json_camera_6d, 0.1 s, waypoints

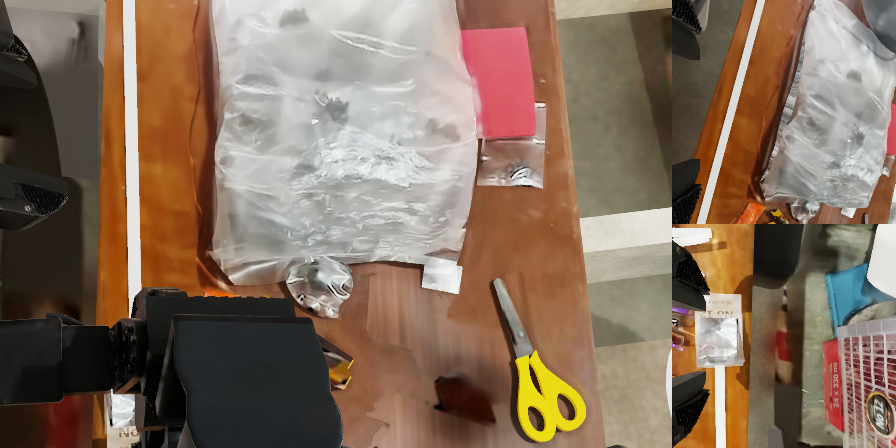R -148 127 868, -33 24 91, -6 -97 23, 56. L -217 -69 876, 49 7 87, 32 91 -26, 82. Camera 917, 0 -27 -96
{"right": {"position": [-0.148, 0.127, 0.868], "rotation": [-0.943, -0.025, -0.332, -0.056, -0.971, 0.232], "gripper": 0.056}, "left": {"position": [-0.217, -0.069, 0.876], "rotation": [0.808, -0.405, -0.428, 0.321, 0.911, -0.257], "gripper": 0.082}}

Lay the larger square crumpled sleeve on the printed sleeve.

{"right": {"position": [-0.134, 0.119, 0.845], "rotation": [-0.944, -0.019, -0.329, -0.060, -0.972, 0.228], "gripper": 0.082}, "left": {"position": [-0.217, -0.068, 0.877], "rotation": [0.804, -0.411, -0.430, 0.328, 0.909, -0.256], "gripper": 0.082}}
